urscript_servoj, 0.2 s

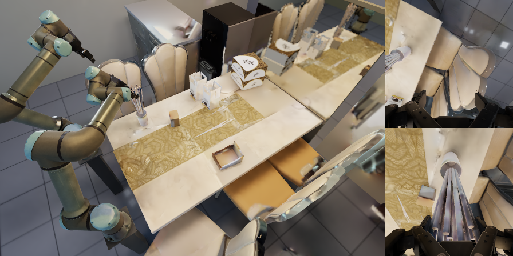R joints 144 -68 80 -128 -119 -315, 429 302 310, 61 2 -79, -5 100 -1, 80. L joints 116 -116 95 -89 -92 3, 275 565 475, 32 13 -94, -39 92 0, 87. Camera 204 -728 1212, 34 51 -79, 84 -55 0
servoj([2.5117, -1.1877, 1.3996, -2.2338, -2.0852, -5.4989]) # right
rq_move(21) # right
servoj([2.0262, -2.0209, 1.6493, -1.5590, -1.6010, 0.0579]) # left
rq_move(1) # left

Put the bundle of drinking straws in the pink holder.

servoj([2.5111, -1.1584, 1.4829, -2.3432, -2.0842, -5.4983]) # right
rq_move(65) # right
rq_move(0) # left
